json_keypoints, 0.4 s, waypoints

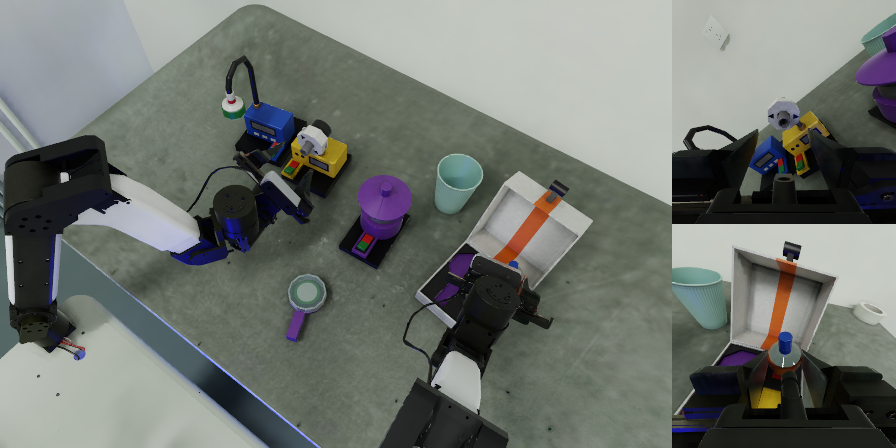R 517 -284 75, 89 -4 -44, 4 -98 17, 42. L 467 133 126, 99 15 -6, 7 -73 -67, 70. Camera 80 -241 821, 40 29 -87, 59 -81 0
{"right": {"points": [409.9, -279.5, 128.6, 516.0, -254.0, 69.9, 518.5, -314.8, 80.4]}, "left": {"points": [349.1, 114.3, 133.4, 470.8, 99.6, 95.9, 464.1, 165.8, 156.8]}}

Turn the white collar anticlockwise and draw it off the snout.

{"right": {"points": [409.9, -279.6, 128.5, 516.2, -259.4, 70.7, 518.2, -309.5, 79.4]}, "left": {"points": [349.0, 111.5, 135.7, 472.0, 95.7, 101.6, 463.8, 159.7, 167.8]}}
